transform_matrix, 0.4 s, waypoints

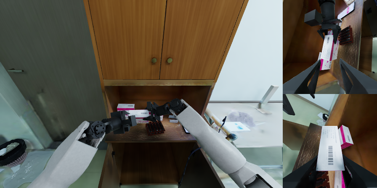R 663 41 121, 24 82 -51, 91 0 42, 52. L 573 128 174, 73 -53 -44, -61 -20 -77, 53. Base. Camera 151 62 582, 86 0 -51, 0 -100 0
right matrix: -0.349 0.907 0.237 0.663 0.566 0.003 0.825 0.041 0.747 0.422 -0.514 0.121; gripper: 0.052
left matrix: -0.316 -0.611 0.726 0.573 -0.827 -0.197 -0.526 0.128 0.465 -0.767 -0.443 0.174; gripper: 0.053
base: 0.000 0.000 0.000

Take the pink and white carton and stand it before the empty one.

right matrix: -0.145 0.983 0.112 0.680 0.568 -0.010 0.823 0.081 0.810 0.183 -0.557 0.116; gripper: 0.049
left matrix: -0.268 -0.604 0.750 0.552 -0.816 -0.272 -0.511 0.140 0.513 -0.749 -0.420 0.172; gripper: 0.038
base: 0.000 0.000 0.001
